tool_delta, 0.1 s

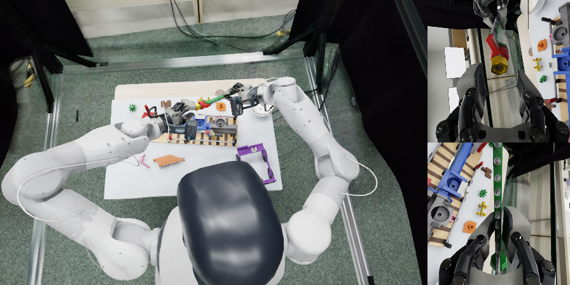R 49 977 550, -87 45 21, -17 -68 71, 9. L -76 912 455, 72 39 58, -10 88 -47, 43. Camera 1235, 0 94 34, 100 0 0

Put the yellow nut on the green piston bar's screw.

R500500500500500500491 L502498500500501455501
